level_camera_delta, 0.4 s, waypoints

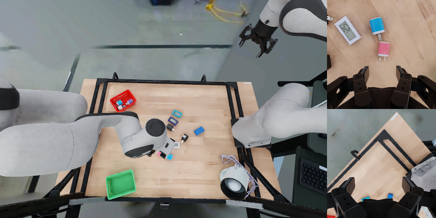R 414 532 547, 0 100 0, 70 0 -72, 85. L -30 836 152, -3 100 -3, -53 -4 -85, 51. Camera 930, 2 91 41, 100 -2 0

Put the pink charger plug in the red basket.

R500500500 L526517477503515496500
